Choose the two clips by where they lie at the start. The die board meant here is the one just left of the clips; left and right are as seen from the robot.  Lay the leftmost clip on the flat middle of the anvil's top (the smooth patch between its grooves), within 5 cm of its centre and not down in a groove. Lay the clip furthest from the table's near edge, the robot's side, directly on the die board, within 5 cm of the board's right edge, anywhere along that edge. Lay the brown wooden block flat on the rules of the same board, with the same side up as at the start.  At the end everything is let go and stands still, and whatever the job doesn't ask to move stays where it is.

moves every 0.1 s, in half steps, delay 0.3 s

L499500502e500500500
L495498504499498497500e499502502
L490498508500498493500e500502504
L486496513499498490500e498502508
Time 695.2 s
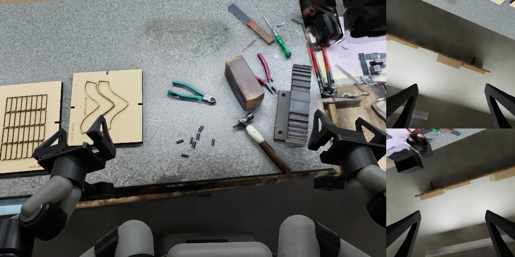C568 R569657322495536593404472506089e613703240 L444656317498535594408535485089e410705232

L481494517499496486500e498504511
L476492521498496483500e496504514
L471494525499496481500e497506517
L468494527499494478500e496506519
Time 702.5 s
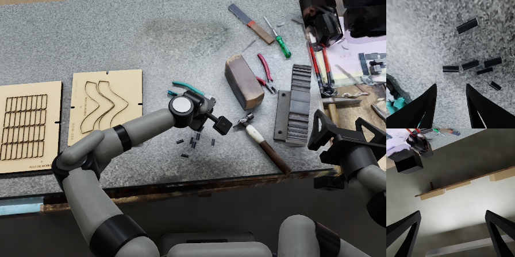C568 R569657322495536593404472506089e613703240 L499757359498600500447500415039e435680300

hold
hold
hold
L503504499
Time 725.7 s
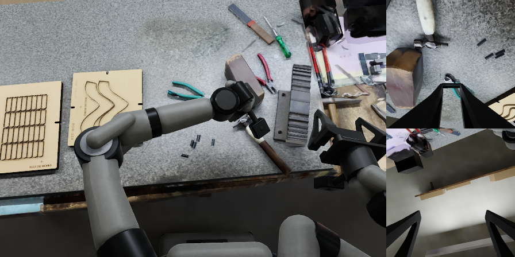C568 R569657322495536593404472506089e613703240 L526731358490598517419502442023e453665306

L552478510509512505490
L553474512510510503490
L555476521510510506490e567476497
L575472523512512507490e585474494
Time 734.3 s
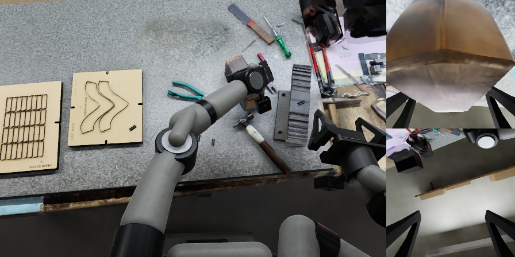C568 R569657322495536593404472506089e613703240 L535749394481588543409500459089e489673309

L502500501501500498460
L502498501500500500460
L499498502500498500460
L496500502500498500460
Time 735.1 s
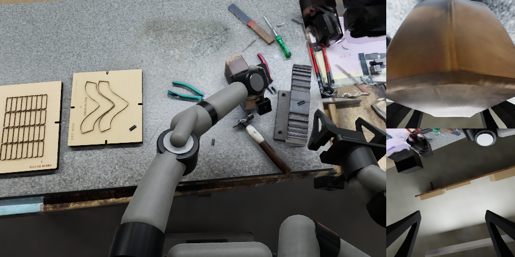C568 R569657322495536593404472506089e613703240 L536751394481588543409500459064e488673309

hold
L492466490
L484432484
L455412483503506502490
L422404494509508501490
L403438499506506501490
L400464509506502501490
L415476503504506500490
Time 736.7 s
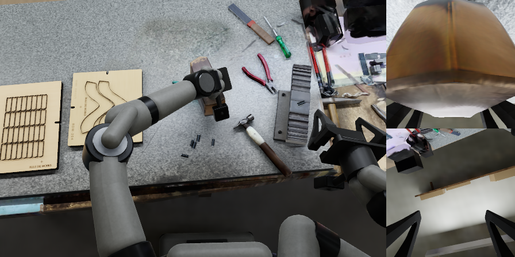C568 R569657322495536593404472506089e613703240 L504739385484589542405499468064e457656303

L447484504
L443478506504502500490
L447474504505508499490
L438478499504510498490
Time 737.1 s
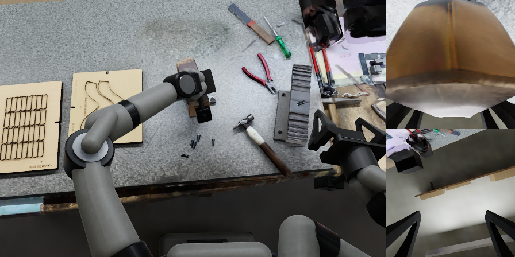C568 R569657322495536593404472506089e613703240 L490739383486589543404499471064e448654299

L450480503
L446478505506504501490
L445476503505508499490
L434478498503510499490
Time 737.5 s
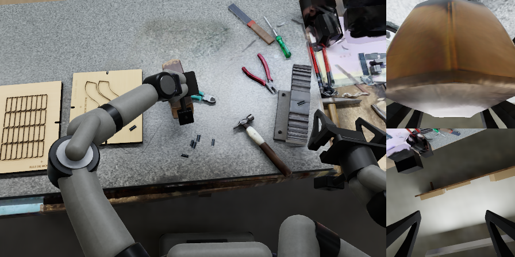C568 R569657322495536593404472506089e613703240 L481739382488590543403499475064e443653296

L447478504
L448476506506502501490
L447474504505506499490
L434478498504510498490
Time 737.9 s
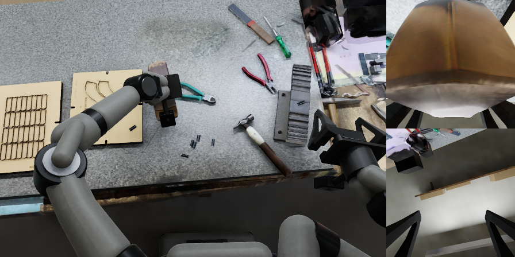C568 R569657322495536593404472506089e613703240 L468739380489590543402498479064e438651291

L445480503504504500490
L443478506506502501490
L443478502505506499490
L433478500504508498490
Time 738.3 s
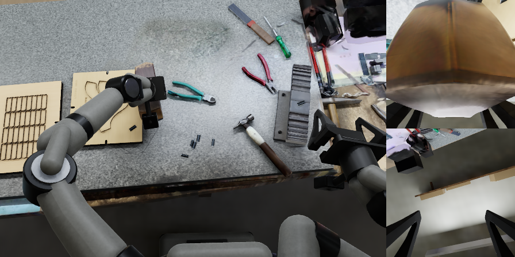C568 R569657322495536593404472506089e613703240 L457739379491590544402499482064e434650288

L441478502
L442478503504502500490
L447482499504508498490
L434484498504508498490
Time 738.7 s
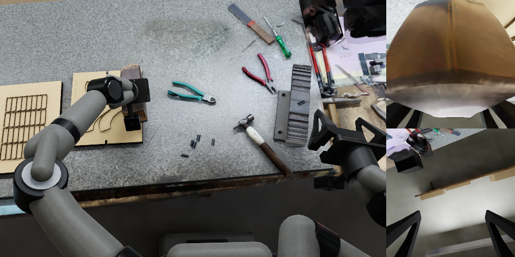C568 R569657322495536593404472506089e613703240 L448738378493589544401499486064e431650285

L443484502
L444492500503502502490
L453496501503508499490
L452500500503508499490e483512493
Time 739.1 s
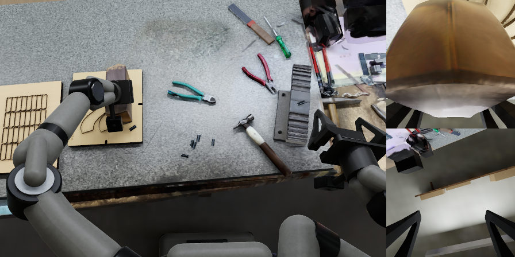C568 R569657322495536593404472506089e613703240 L436738377495589545401500490064e429651283

L449496500e484510491
L470488503
L492494507
L501500510505502496490
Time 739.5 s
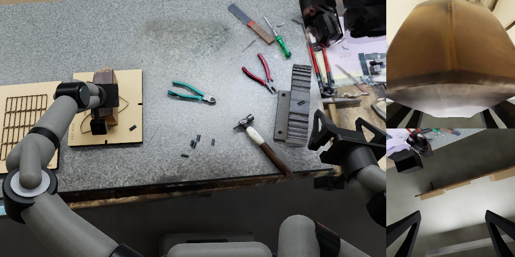C568 R569657322495536593404472506089e613703240 L427741375496589545400499494064e426653282

L500504512505502496490
L497500512
L497496512
L498500511
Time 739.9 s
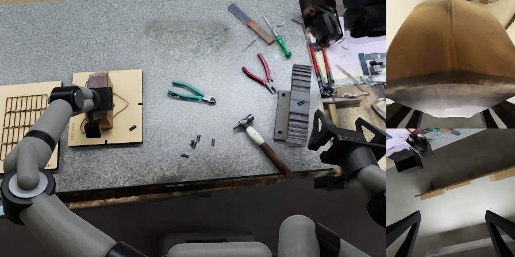C568 R569657322495536593404472506089e613703240 L423744374497589545400500494064e425654282

L498504508
L496506507
L498508503
L499508502
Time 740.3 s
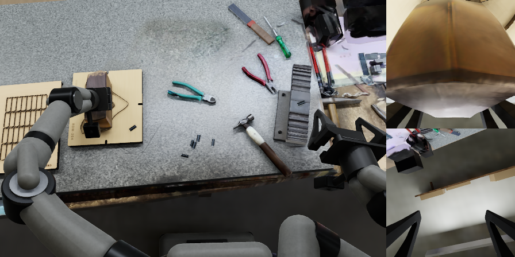C568 R569657322495536593404472506089e613703240 L422744375497589546400500493064e425655282

L503508499
L503508499
L503508499
L504508498
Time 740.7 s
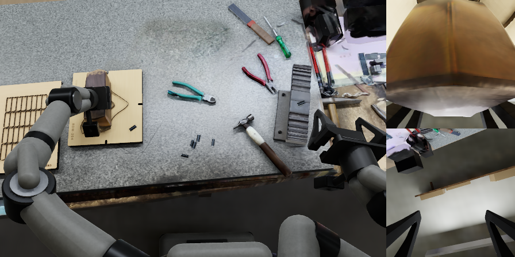C568 R569657322495536593404472506089e613703240 L421744376497588547400501493064e425656282

L504508498
L504506498
L503506499
L503506499500502500526
L504506498499502502526
L504506498499502502524
L504502500500500500506
L504502500
L504502500
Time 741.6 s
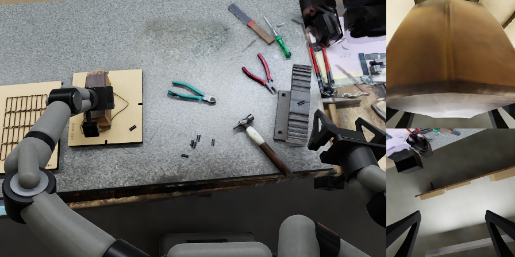C568 R569657322495536593404472506089e613703240 L421745376497588548400500493088e425656282

L504500500
L504464498
L502426497
L501394478
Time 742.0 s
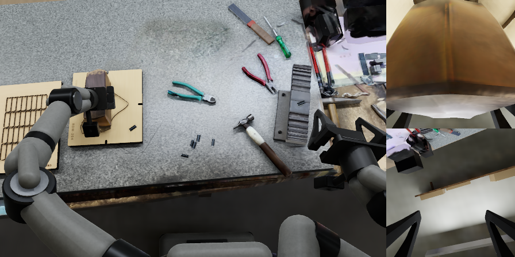C568 R569657322495536593404472506089e613703240 L421745376497588548400500494089e425655282

L491384460
L495406446
L490432441
L493466461
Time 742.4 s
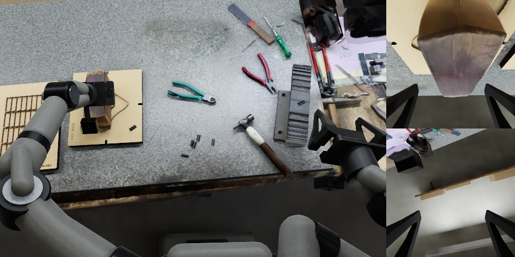C568 R569657322495536593404472506089e613703240 L424732374498588548400500495089e425650277

L491488483
L494498494
L497502494
L496502495
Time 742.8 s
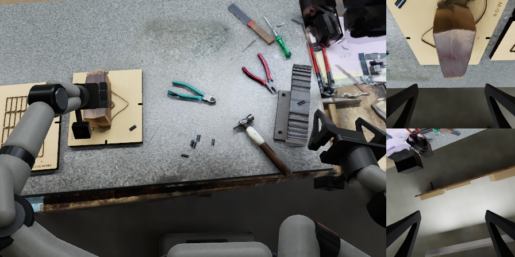C568 R569657322495536593404472506089e613703240 L423720366497587549400500494089e423643267

hold
hold
hold
hold
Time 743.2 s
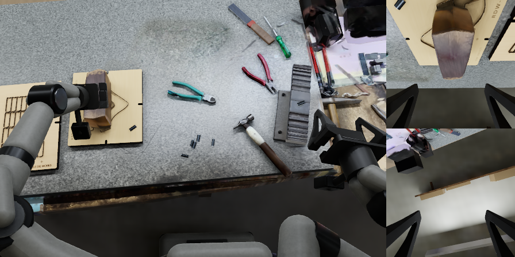C568 R569657322495536593404472506089e613703240 L423720365497588548400500494089e423643267

hold
hold
hold
hold
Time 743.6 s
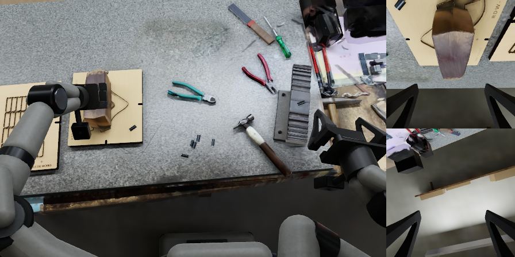C568 R569657322495536593404472506089e613703240 L423720365497588548400500494089e423643267

hold
hold
hold
hold
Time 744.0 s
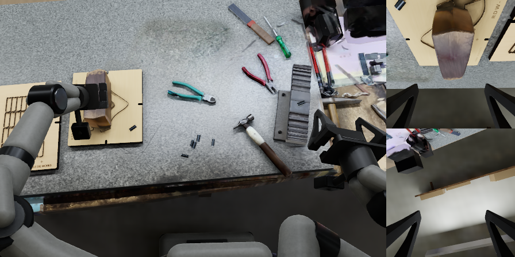C568 R569657322495536593404472506089e613703240 L423720365497588548400500494089e423643267

hold
hold
hold
hold
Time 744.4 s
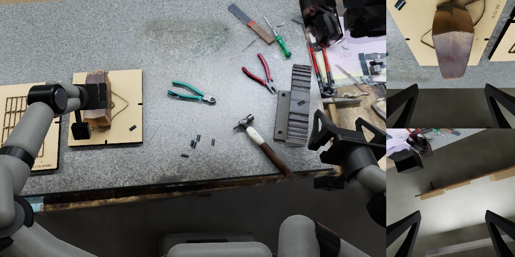C568 R569657322495536593404472506089e613703240 L423720365497588548400500494089e423643267

done
